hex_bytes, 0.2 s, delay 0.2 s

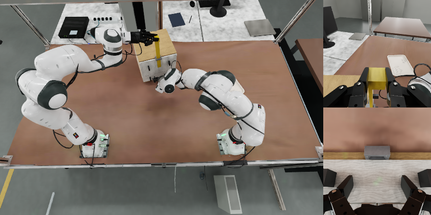R -38 1123 814, -22 62 76, -96 0 -28, 88. L -47 697 799, 91 30 27, 29 -1 -96, 30. Camera 1192, -2 91 41, 100 2 0

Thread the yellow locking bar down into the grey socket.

8008008008008008000006C27FD868800800800FFE
